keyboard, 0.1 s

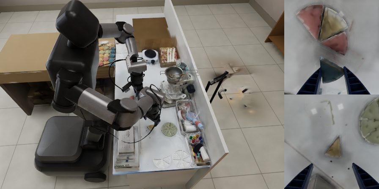R 55 1066 598, 0 100 0, 77 0 -63, 71. L -34 1094 864, -1 100 0, -55 -1 84, 38. Camera 1142, 0 79 62, 100 0 0

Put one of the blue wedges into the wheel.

L> f4 s1 x11
